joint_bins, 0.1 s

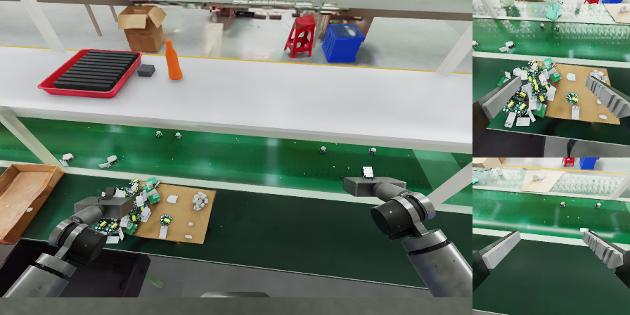R joints 110 -89 70 84 -10 -58 -157, 535 -422 337, 73 0 -68, 0 -100 1, 77. L joints -80 -92 107 -97 22 42 -24, 506 418 264, 74 -1 -67, -2 -100 -1, 78. Torso joints 198. Base. Camera 82 -2 999, 64 0 -77, 0 -100 0

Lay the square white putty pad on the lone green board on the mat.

128 128 128 128 128 128 128 253 128 128 128 128 128 128 128 254 128 132 127 127
